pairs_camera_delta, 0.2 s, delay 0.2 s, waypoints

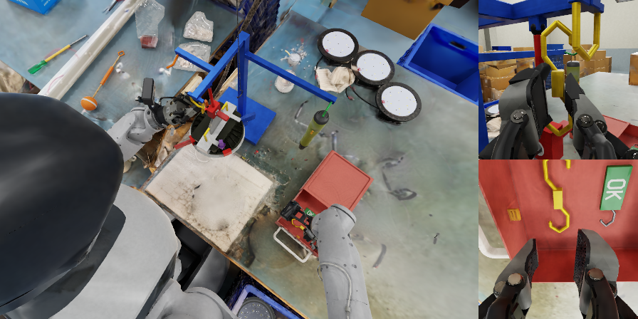R 256 253 866, 0 31 95, 67 -71 23, 33. L -118 -163 687, 86 -19 -47, 3 94 -33, 11. Camera 992, 0 -31 -95

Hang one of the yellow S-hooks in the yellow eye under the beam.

R: position x=+0 y=+0 z=+0 rotation rx=+0.0 ry=+0.1 rz=+0.1 grip=-1 | L: position x=-1 y=+0 z=+0 rotation rx=+0.1 ry=-0.5 rz=-1.3 grip=-11
